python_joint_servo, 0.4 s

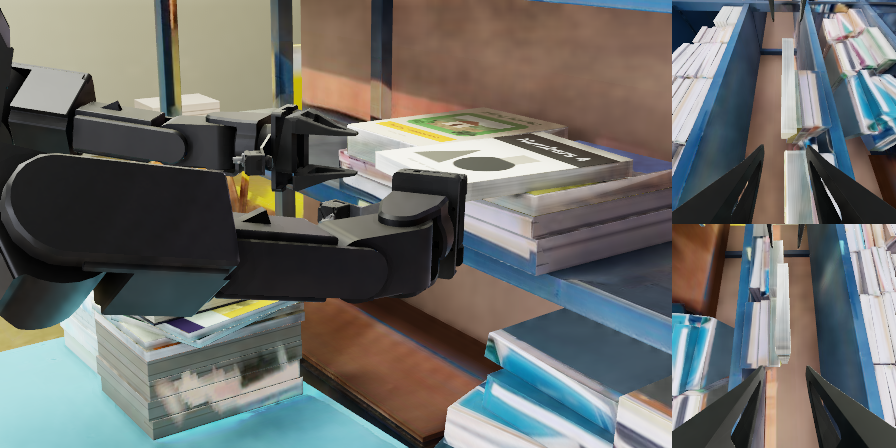R joints -8 40 8 -69 48 -12 -41, 494 -377 430, 83 55 0, 1 -2 100, 47. L joints 36 -1 -55 59 -61 7 9, 540 -148 434, 60 -80 -2, -2 1 -100, 47. Camera -187 -1106 709, 57 77 -29, 80 -60 0
right.servo_j([-0.148, 0.694, 0.144, -1.196, 0.830, -0.217, -0.712])
right.gripper.move(0.047)
left.servo_j([0.629, -0.013, -0.954, 1.032, -1.060, 0.114, 0.165])
left.gripper.move(0.047)

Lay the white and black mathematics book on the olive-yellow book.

right.servo_j([-0.072, 0.761, 0.101, -1.281, 0.788, -0.198, -0.712])
right.gripper.move(0.048)
left.servo_j([0.618, -0.094, -0.988, 1.190, -1.022, 0.060, 0.121])
left.gripper.move(0.048)
